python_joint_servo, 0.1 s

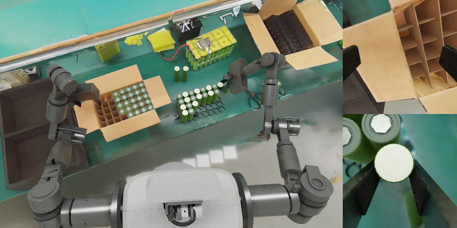R joints 150 -75 -95 -58 44 113 -75, 588 -285 121, 5 46 -88, 99 -11 0, 32. L joints -133 -77 114 -112 -45 140 -47, 482 411 219, 1 -4 -100, 0 -100 4, 94. Camera 38 23 1234, 34 -2 -94, -6 -100 0
right.servo_j([2.626, -1.310, -1.655, -1.004, 0.763, 1.979, -1.304])
right.gripper.move(0.032)
left.servo_j([-2.329, -1.348, 1.982, -1.954, -0.787, 2.447, -0.828])
left.gripper.move(0.094)

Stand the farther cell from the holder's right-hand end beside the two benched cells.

right.servo_j([2.640, -1.312, -1.648, -1.013, 0.760, 2.001, -1.295])
right.gripper.move(0.000)
